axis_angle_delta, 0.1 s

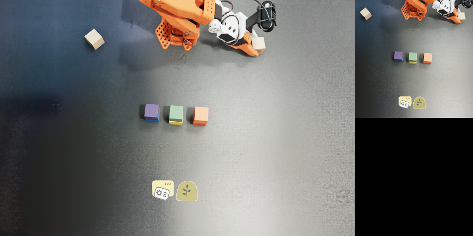R 5 189 17, 0 71 -70, -100 0 0, 32. Camera 353 28 705, -22 -2 -98, -8 100 0

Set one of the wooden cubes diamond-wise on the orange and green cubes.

gripper: 1.9
